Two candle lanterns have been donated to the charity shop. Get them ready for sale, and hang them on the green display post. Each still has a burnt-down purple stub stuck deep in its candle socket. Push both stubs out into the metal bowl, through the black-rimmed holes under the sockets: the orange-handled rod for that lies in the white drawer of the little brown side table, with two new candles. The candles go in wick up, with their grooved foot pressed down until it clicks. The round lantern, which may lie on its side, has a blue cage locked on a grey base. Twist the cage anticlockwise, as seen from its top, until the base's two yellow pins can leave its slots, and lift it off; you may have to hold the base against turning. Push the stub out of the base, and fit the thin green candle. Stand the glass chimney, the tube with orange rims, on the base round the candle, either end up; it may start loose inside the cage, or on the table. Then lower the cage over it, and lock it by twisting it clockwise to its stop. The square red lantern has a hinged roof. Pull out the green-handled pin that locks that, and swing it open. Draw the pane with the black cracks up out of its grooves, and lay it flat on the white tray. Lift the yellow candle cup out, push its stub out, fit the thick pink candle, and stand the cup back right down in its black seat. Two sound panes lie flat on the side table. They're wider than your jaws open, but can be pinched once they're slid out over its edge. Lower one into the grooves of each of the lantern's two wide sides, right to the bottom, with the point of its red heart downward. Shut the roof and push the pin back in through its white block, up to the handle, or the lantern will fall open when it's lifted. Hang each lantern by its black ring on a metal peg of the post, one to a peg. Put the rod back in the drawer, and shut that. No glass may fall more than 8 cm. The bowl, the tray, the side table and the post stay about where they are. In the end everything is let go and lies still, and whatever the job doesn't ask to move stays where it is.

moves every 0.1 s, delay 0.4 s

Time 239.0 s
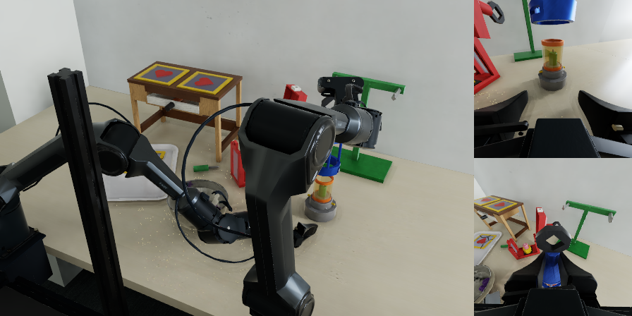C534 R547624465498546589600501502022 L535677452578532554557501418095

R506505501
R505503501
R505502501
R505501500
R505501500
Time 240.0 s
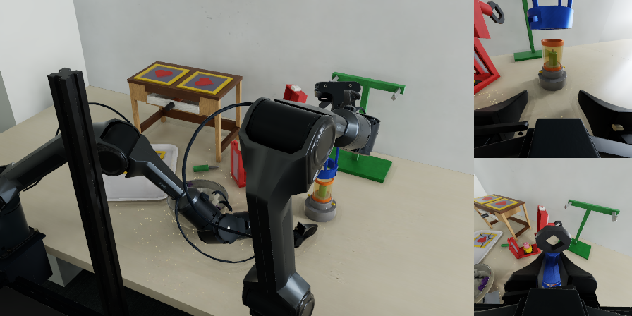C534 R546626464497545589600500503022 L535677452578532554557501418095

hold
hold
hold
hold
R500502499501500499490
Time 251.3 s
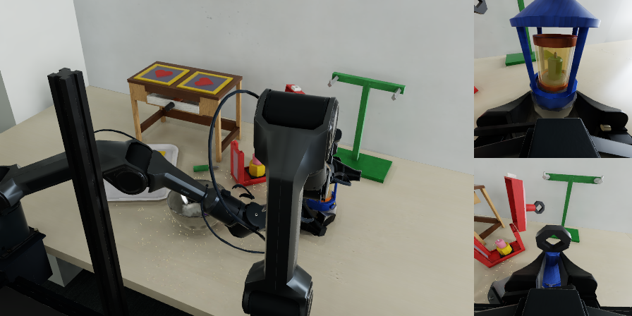C534 R547649464535541584593498462022 L549681462577532555558500418074

R501500498501509500490
R502499498501504500490
R502499499
hold
hold
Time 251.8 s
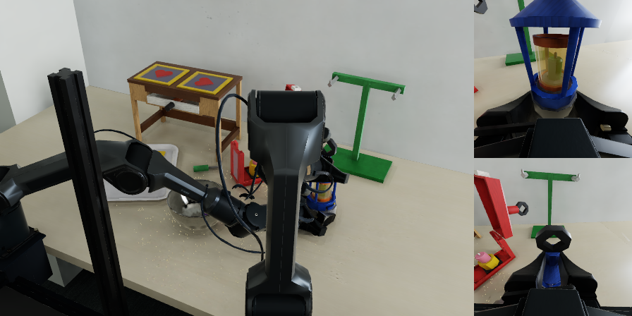C534 R547649464554541573581497441022 L549681462577532555558499419074

hold
hold
hold
hold
hold
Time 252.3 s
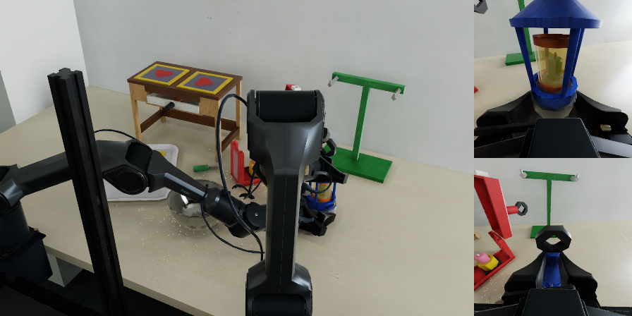C534 R547649464555541573580497441022 L549681462577532555558499419074

L499501500501500500522
L499501500501500500522
L499501500501500500519
hold
hold
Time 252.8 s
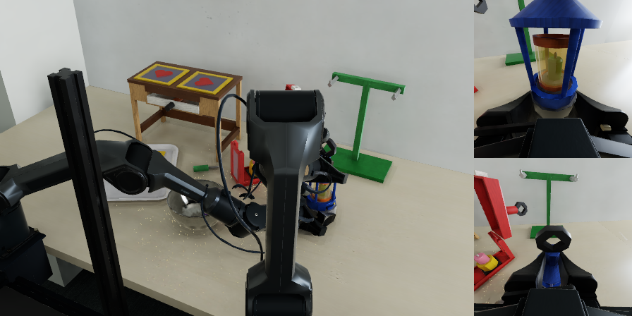C534 R547649463556540573580498440022 L549681462577532555558500418076

hold
hold
L488500492
L478500484499499499500
L471500476
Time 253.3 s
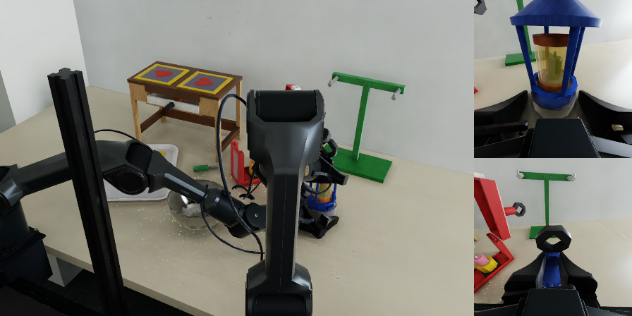C534 R548649463556540572579499439022 L549681462578531555557501418094

L469500470
R500487501 L465484472504507498475
R501474502 L461469475509512496475
R507472505 L466459485508513496485
R514470508 L474450494506511494500
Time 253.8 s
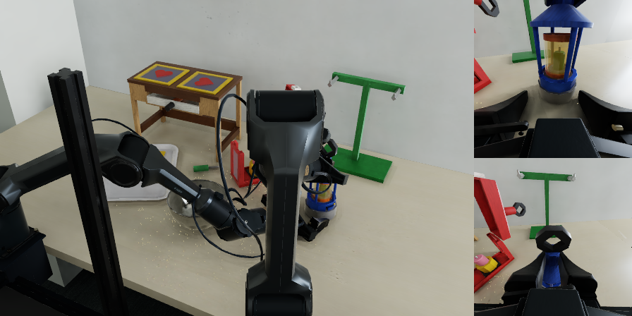C534 R548649463556540572579499439022 L541681459577531556559501419094

R522467512505502498490 L479448500503510494500
R520467510506502497490 L486460503502506495500
R526466514507502496490 L486464508500504496500
R533466517506503497490 L483464511499503498500
R540465522506503496490 L480460513499504499500
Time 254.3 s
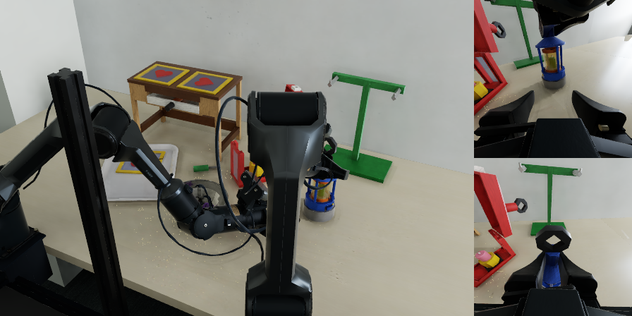C534 R548648464553547571581497441022 L527671451585526546546508412070

R532468518506502496490 L485468511499503499500
R532470517506501496490 L484471512
R534470518505501496490 L481471514498501501500
R540468520505501496490 L477467516497501502500
R533468516506502496490 L483473513
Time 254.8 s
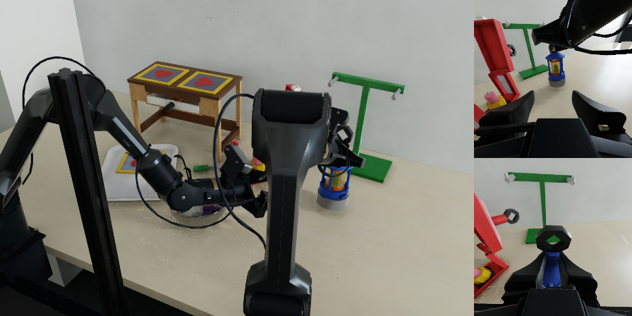C534 R558644470554547570580498440022 L519657455588523541541508409070

R533467515506501495490 L482474514
R536467517506501495490 L479475516498501502500
R541465519506501495490 L474472518497501503500
R534466514506501495490 L480477515
R528467513506501495490 L479477515
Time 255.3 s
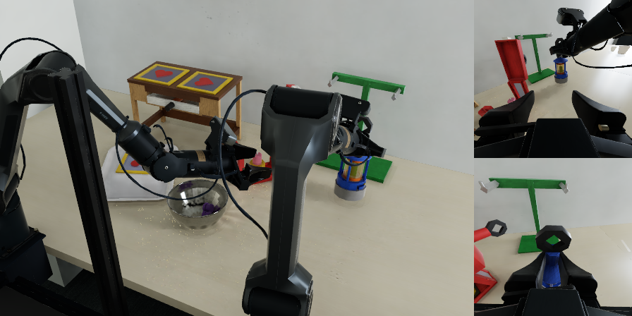C534 R569643476553548570580499440022 L512645461588525540539507408070

R524469515506501495490 L477477516498499502500
R525469518506501495490 L473474518498499503500
R521469513506502495490 L479479515498499502500
R519469512507503496490 L479480517498499503500
R518469513507503496490 L477479520497498504500
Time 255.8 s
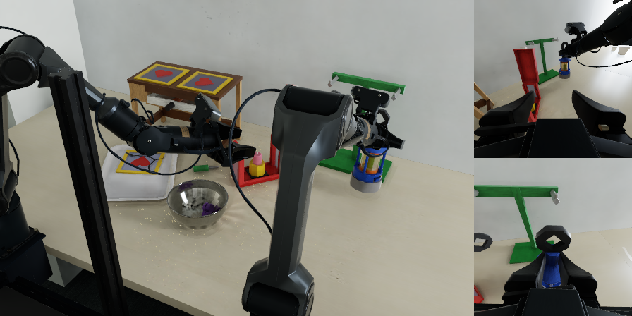C534 R579641482552548570580499441022 L503636467588528539539507408070

R518470516507503496490 L473476524497497504500
R515469512506503496490 L480480518497498503500
R512469506506503496490 L487481523496497502500
R510469502506503496490 L492481530495495503500
R508469500506502496490 L493478536495494503500
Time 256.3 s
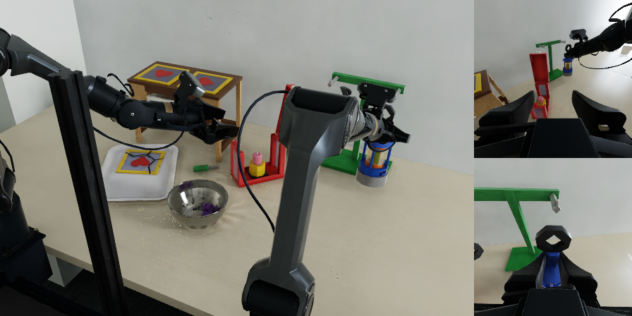C534 R584642488552548571581499442022 L493628475585533540540507409070

R508469500507502496490 L499483541495493503500
R508468500507502496490 L506490542494493502500
R507471500506502497490 L512498542493492502500
R506476500505502497490 L509502529494495502500
R504485499503502498490 L505501530495494501500
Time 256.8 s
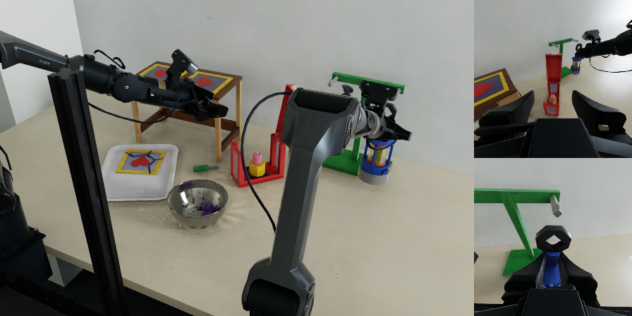C534 R586642490552548570581498441022 L488622487581540544546504411070

R502494499 L503499535495492501500
L502497543495490501500
L501497532496492501500
L495493531496492502500
L490488533496491503500
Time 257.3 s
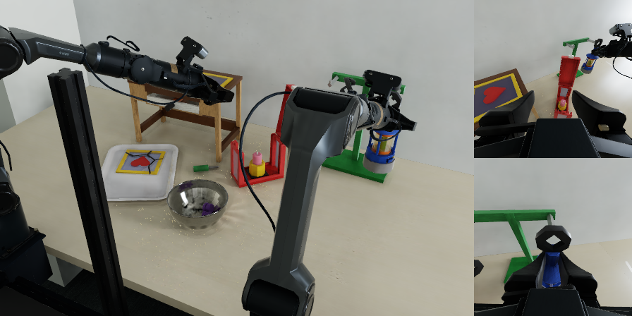C534 R588634491554543572580499440022 L491622501575545548553500415070

L486483538495489503500
L487486530496491502500
L492490531496490503500
L497493536496488503500
L498494543495486504500
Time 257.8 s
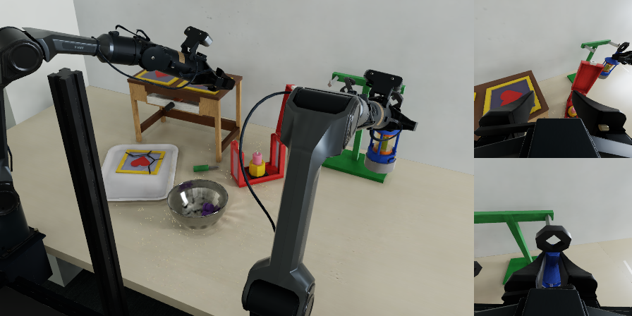C534 R588634491555542572579499439022 L490620516568550554563498422070

L497495532496489503500
L499502531496489503500
L503508533496488502500
L505512536496487502500
L503511529497489502500
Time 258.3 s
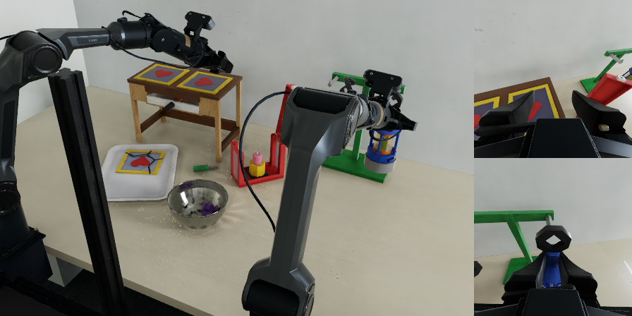C534 R588634491555542572579499439022 L488617530557556561574498433070

L496509524497490502500
L493506520498491502500
L492504519498491501500
L492503516498492501500
L493502513498494501500
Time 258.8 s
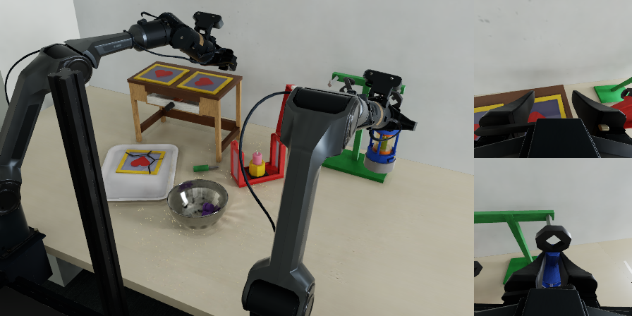C534 R588634491555542572579499439022 L489623543545561566583499444070

L494501510499495501500
L494500509499495500500
L495499508499495500500
L495499509499495500500
L494499508499496500500
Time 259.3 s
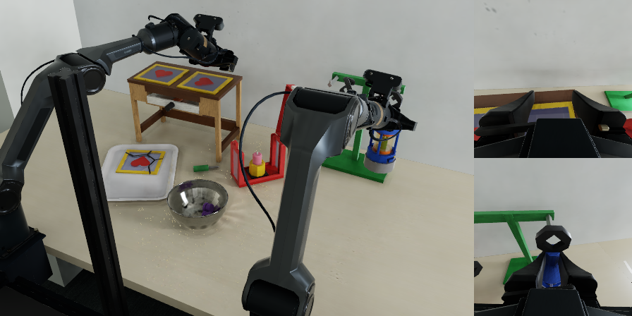C534 R588634491555542572579499439022 L488626550537563568588500452070

L495498505
L496497503
L498495501
L498495501
L498495501
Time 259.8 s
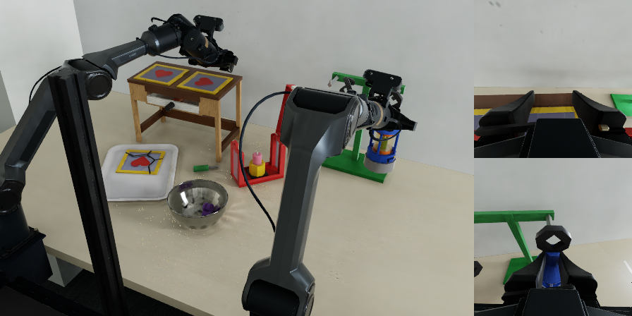C534 R588634491555542572579499439022 L486628553533565569590501456070

L499496500
L499497500
hold
hold
R503500504 L500505500
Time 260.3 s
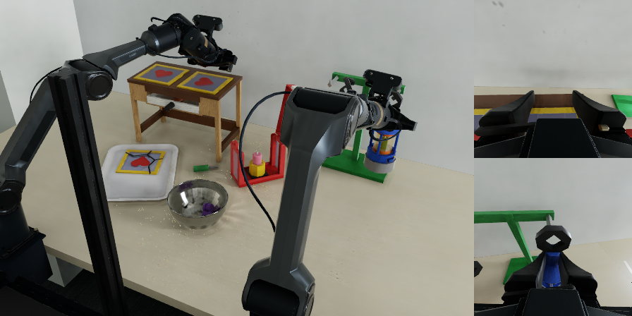C534 R588634491555542572579499439022 L486627553532565569590501457070

R505499508 L500510500
R505499507 L501515500
R503500505 L501515501
R500501502 L502507501
hold
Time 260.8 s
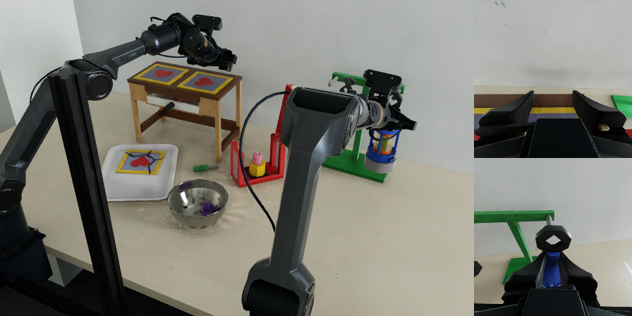C534 R588634491555542572579499439022 L485628553532565569591500458070

hold
hold
L499501494
L497501489
L496501486
